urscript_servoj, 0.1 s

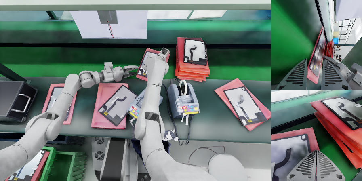R joints -45 15 12 -87 18 -61 -48, 684 -306 19, 54 -36 -77, -55 -83 0, 0. L joints 46 8 12 -60 -91 54 8, 626 -97 34, 44 -82 -36, 17 -32 93, 50. Camera 104 -138 770, 44 4 -90, 3 -100 -3
servoj([-0.7788, 0.2557, 0.2010, -1.5099, 0.3191, -1.0668, -0.8443]) # right
rq_move(255) # right
servoj([0.8075, 0.1416, 0.2072, -1.0423, -1.5926, 0.9437, 0.1346]) # left
rq_move(150) # left

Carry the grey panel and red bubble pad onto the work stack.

servoj([-0.7766, 0.2549, 0.2036, -1.5042, 0.3189, -1.0683, -0.8455]) # right
servoj([0.7901, 0.1298, 0.2159, -1.0168, -1.5817, 0.9310, 0.1188]) # left
